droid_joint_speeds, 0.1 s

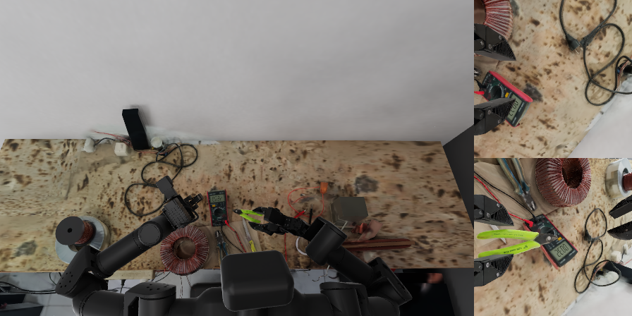R joints -4 -48 23 -150 -22 65 28, 341 -50 146, 33 64 -69, 93 -36 11, 45. L joints -23 61 -31 -143 136 -3 90, 384 200 197, 41 -5 -91, 52 -81 28, 61. Camera 52 50 1257, 45 -3 -89, -1 -100 2

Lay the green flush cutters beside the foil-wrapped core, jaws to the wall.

[-0.37, 1.27, 0.74, 0.15, 0.50, 0.94, -1.18, 1.00, -1.90, -0.22, -1.95, -0.02, 0.32, -1.41, 0.00, 0.48]
